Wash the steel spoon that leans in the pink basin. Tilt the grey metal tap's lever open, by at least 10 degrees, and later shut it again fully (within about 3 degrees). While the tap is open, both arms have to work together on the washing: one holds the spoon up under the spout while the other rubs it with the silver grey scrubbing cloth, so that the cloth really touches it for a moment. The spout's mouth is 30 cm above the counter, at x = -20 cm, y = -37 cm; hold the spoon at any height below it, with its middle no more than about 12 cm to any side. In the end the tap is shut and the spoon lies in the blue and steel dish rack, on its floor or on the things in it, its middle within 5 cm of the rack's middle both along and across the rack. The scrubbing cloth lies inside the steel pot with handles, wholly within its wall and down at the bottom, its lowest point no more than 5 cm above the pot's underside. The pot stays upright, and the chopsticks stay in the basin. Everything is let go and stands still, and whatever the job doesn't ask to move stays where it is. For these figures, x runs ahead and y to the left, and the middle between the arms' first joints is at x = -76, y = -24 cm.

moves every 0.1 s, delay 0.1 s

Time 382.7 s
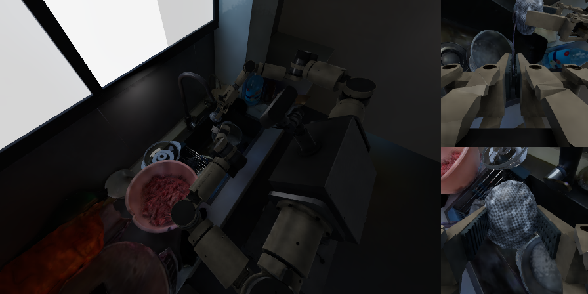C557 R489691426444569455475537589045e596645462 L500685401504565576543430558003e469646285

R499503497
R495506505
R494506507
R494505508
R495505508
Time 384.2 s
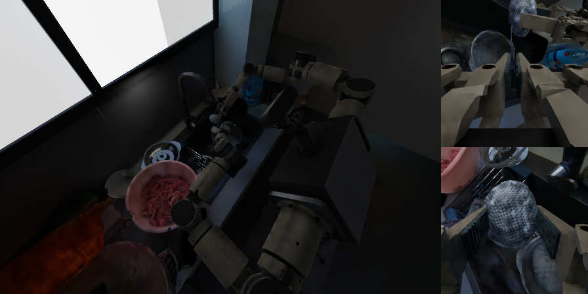C557 R488694426444569455474537589045e596646462 L500685401504565576543431558004e469646285

R500504506
R499504505
R499503504
R498497498
R495492493
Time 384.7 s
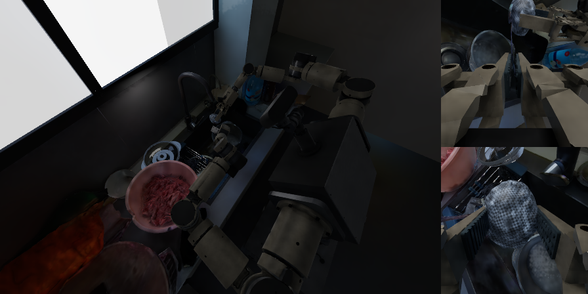C557 R488695429444569455475537589045e596647462 L500685401504565576543431558004e469646285

R494490492
R494489492
R497494495
hold
hold
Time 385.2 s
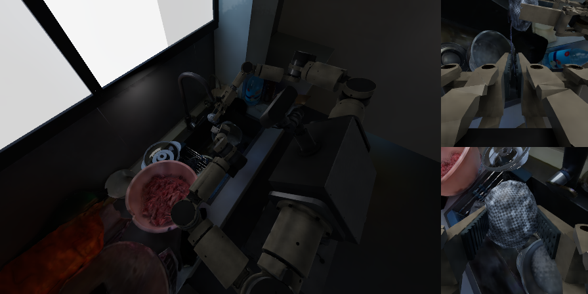C557 R485691426444569455474537589045e593645460 L500685401504565576543431558004e469646285

hold
hold
L499507496498500502496e501499501
L496524484492499508496e502497503
L489542469486497515497e505496505
L480550457483494521497e506496507
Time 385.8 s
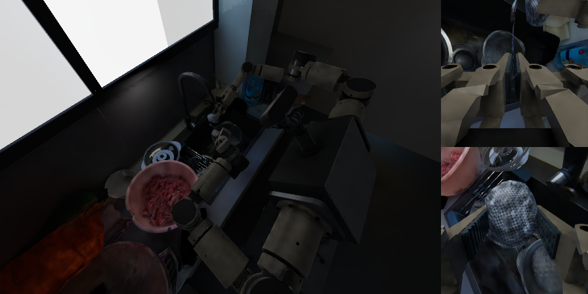C557 R485691426444569455474537589045e593645460 L498693396497572569548440564003e470645286

L470547448483493526498e508495508
L463535445485492528497e507495507
L460521447487492528498e508496508
L464507457491494525498e507497506
L472499468495495520498e505498505
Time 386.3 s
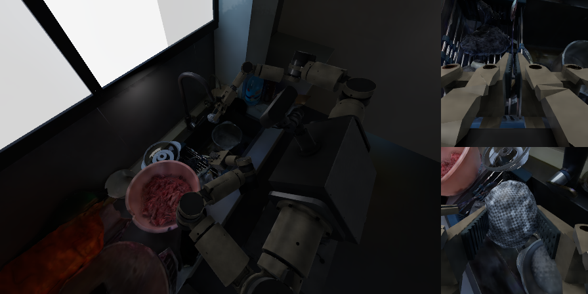C557 R485691426444569455474537589045e593645460 L477711366445573542555493583003e473643290

L484497482498498511498e503498503
L495499494500500504498e500499500
hold
hold
hold
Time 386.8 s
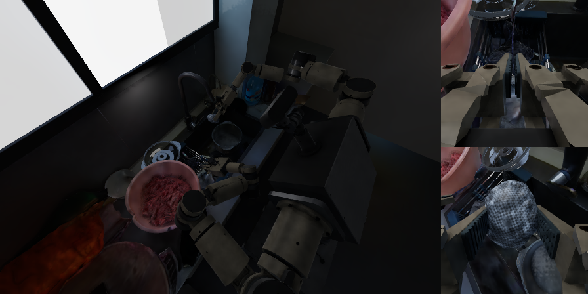C557 R485691426444569455474537589045e593645460 L473710361437567540554500584003e475644291

hold
L498517501500498500498e503511502
L496555502501498501498e510535504
L501580500502500503498e516551503
L506565497501501503498e516542502
L504527497e507517500
L501505499
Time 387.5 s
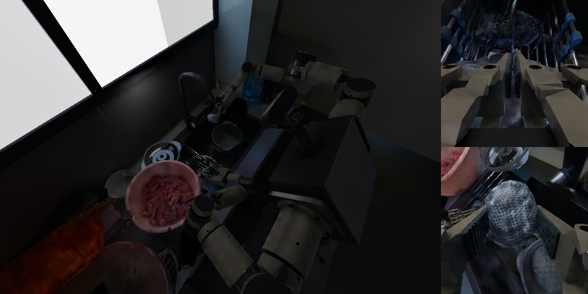C557 R485691426444569455474537589045e593645460 L473737361434564541553500585003e480659292

hold
hold
hold
hold
R503509503502500498490e501501500
R513532509507502494490e504503503
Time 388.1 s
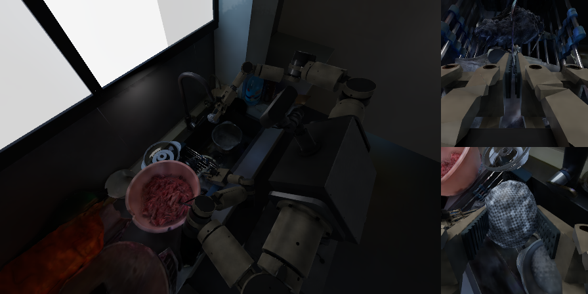C557 R486692426444570456475537590045e594645460 L473738361434564541553500585003e481660292

R525557515512505489490e509506506
R537573522516505486490e511508507
R544576526518505487490e513509508
R547571526518504489490e514508509
R546560522516502491490e512507507
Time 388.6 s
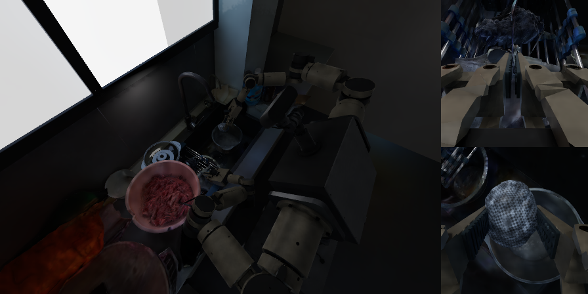C557 R504727437459589482489514598045e598648464 L473738361434564541553500585003e481660292

R538544517512501494490e510506506
R523525509506501496490e506503503
R508509503e501501501
hold
hold
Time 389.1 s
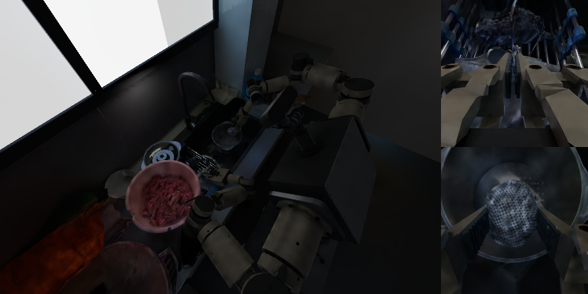C557 R517743443466594497492500600044e602651466 L473738361434564541553500585003e481660292

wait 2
R497503500e499502499
R489510500500500501490e494508494
R482520500499499502490e489516489
R479530500e485522483
R479537500e483526477
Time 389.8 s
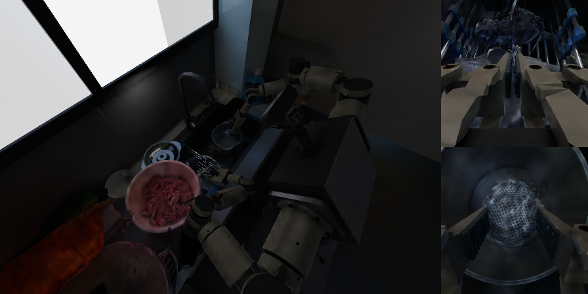C557 R511749444464593496491500600044e599656462 L473738361434564541553500585003e481660292

R484542498e483527475
R491544496e486525475
R497540496500501499490e489522477
R502533496e492517481
R503520496501500499490e496510488
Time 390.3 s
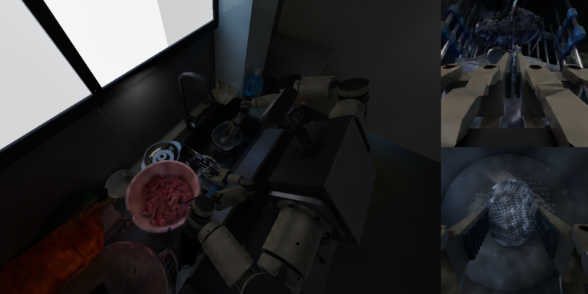C557 R505771443465594497492500600044e591668450 L473738361434564541553500585003e481660292

R502507498e498504494
hold
hold
hold
hold
R500500500500500500521 L500500500500500500540
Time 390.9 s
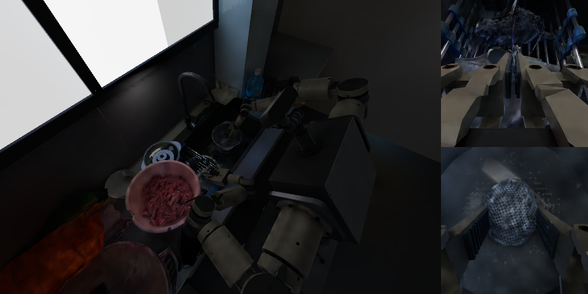C557 R505775442466594498492500600044e590670447 L473738361434564541553500585003e481660292

R500500500500500500521 L500500500500500500540
R500500500500500500518 L500500500500500500533
L500500500500500500514
hold
hold
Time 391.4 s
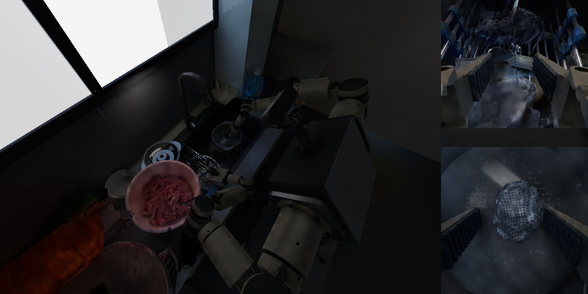C557 R505775442466594498492500600064e590670447 L473738361434564541553500585043e481660292

hold
hold
R502495501 L502495499
R504490501 L503490498
R504489501 L503489499
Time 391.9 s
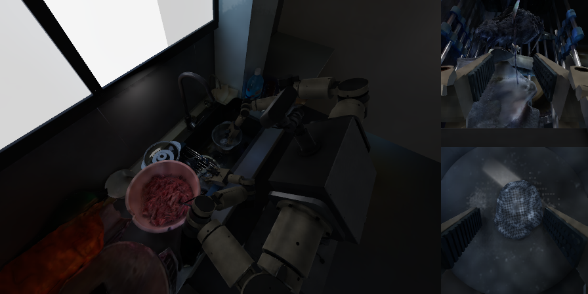C557 R506773442466594497492500600064e591669449 L474737361435564541553500585043e480659292

R504488501 L503490499
R504488501 L502490499
R504489501 L501489499
R504489501 L501488499
R504488501 L501489500
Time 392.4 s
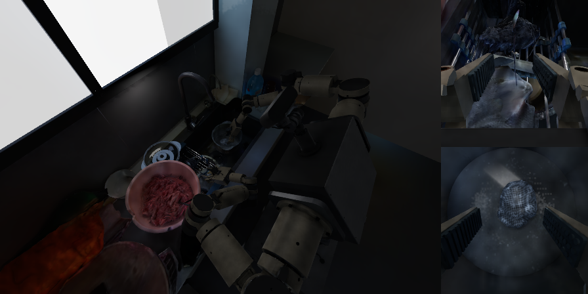C557 R509767442466594497492500600064e594665454 L475731360435564541553500585043e479656292

R504488501 L500489500e496500497
R503488501 L500489500e496500497
R503488501 L501490500
R504488501 L500489500
R504489501 L500489500
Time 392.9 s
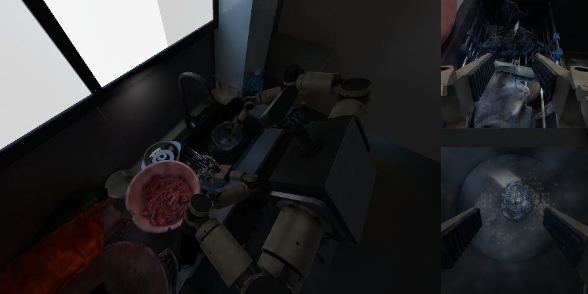C557 R511759442466594497491500600064e596661458 L476724360435564541553500585043e478654292

R504489501 L500489500
R504488501 L500489500
R504488501 L500489500
R504488501 L500487500
R504487501 L500486500
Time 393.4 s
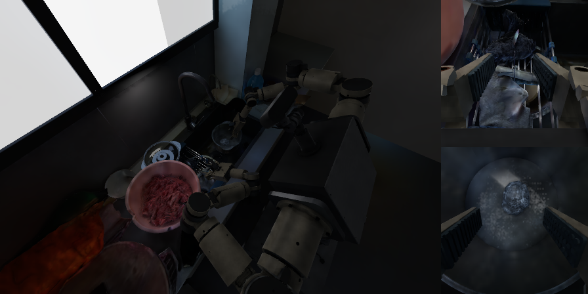C557 R513754443466594497491500600064e598657461 L476719360435564541553500585043e477651292

R502493501 L500492501
hold
Le499504498
Le499504498
hold
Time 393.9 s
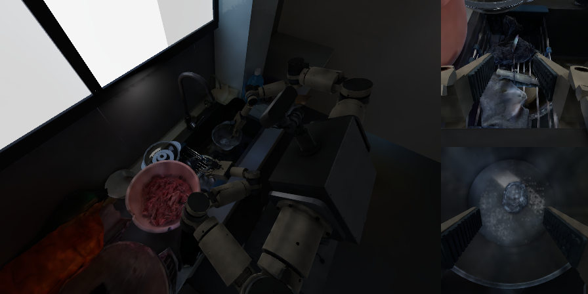C557 R514751443466594497491500600064e599655463 L476716360435563541553500585043e477650292

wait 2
R493496502501499502500e500500500
R473484506506495510500e499498500
R451468509511490519500e498497500
R436451509514487524500e497496499
R432437504516486527500e497496498
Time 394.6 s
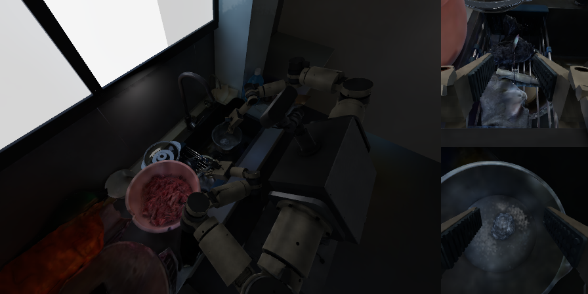C557 R498741446447584504482484597064e599654463 L476716360435564541553500585043e477651292

R437428496517485528500e497495499
R447428490516485526500e497495499
R463441489513488520500e498497499
R480464492507494512500e499498499
R493487497502498504500e499499499
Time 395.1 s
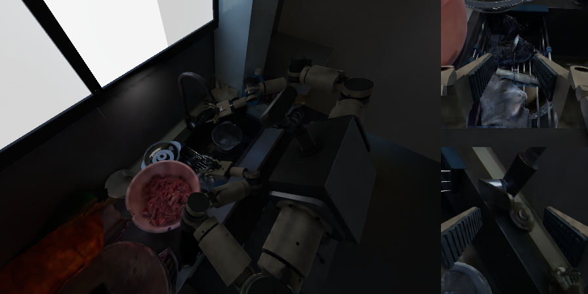C557 R470706444414550505475448582064e597652462 L476716360435564541553500585043e477651292

R499498499
hold
hold
hold
R496498504
R492497509
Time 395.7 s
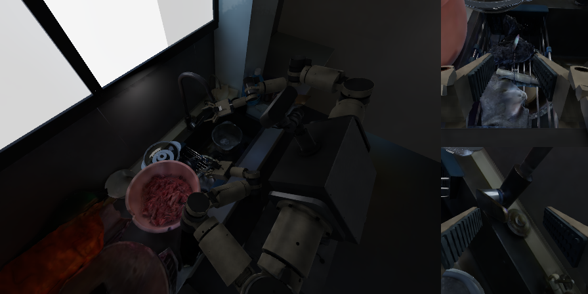C557 R468704444413548505475447581064e597652462 L476716360435564541553500585043e477651292

R495498506
R496498506
R493497509
R496498505
R496498505
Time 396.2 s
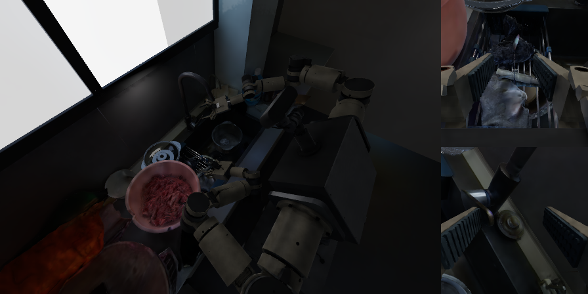C557 R465702447413548505475447581064e595650461 L476716360435564541553500585043e477651292

R493496509
R495497507
R498498503
R498499502
R498499503
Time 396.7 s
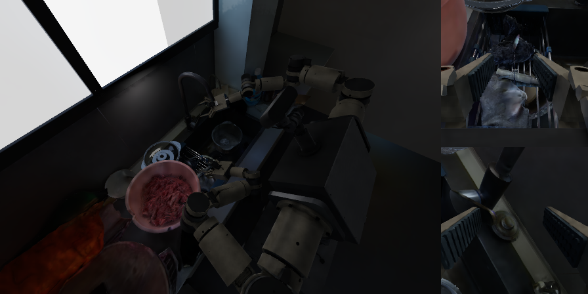C557 R463701450413548505475447581064e594650460 L476716360435564541553500585043e477651292

R498499503
R498500502
hold
hold
R504499496
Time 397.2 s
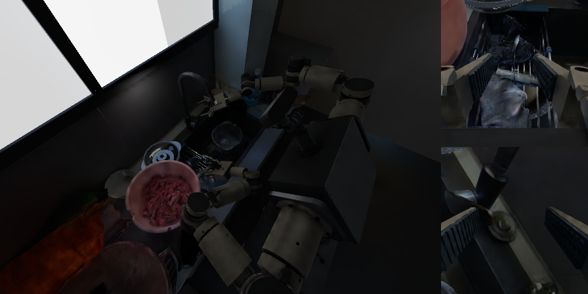C557 R462701451413548505475447581066e594650460 L476716360435564541553500585043e477651292

R508497492
R505498495
R505495497
R508491497
R505493498
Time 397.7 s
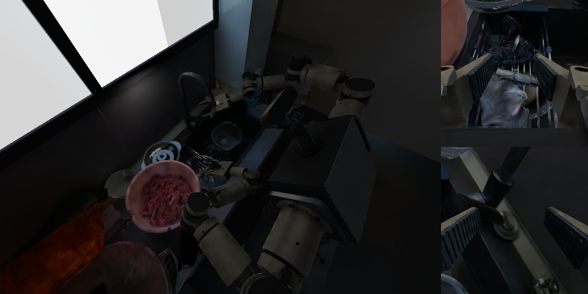C557 R465699449413548505475447581066e596648462 L476716360435564541553500585043e477651292

R504493498
R507490498
R505493499
R505494498
R507491497
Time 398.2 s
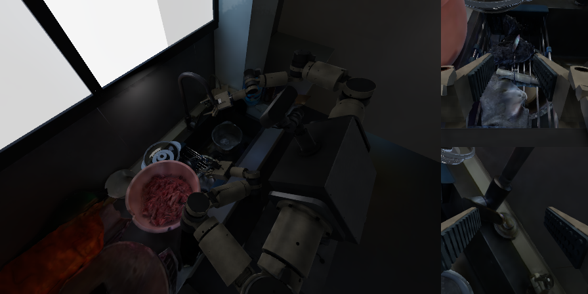C557 R468695448413548505475447581066e598645464 L476716360435564541553500585043e477651292

R504493499
R505493499
R508491497
R504494499
hold
